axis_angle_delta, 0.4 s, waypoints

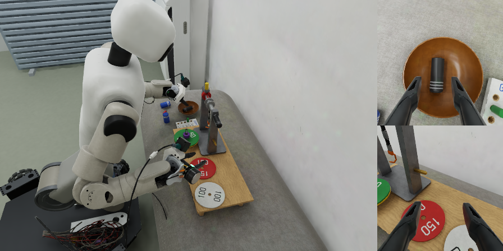R 211 -180 203, 84 47 -28, 49 -87 0, 46. L 291 310 60, 62 18 -76, 29 -96 0, 33. Camera 41 -712 827, 19 73 -66, 97 -25 0

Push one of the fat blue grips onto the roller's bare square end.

right position: 0.0 0.0 0.0; rotation: 0.33 -0.94 0.02 0.1
left position: 0.0 0.4 0.8; rotation: 0.77 0.15 -0.62 22.9; gripper: 3.3
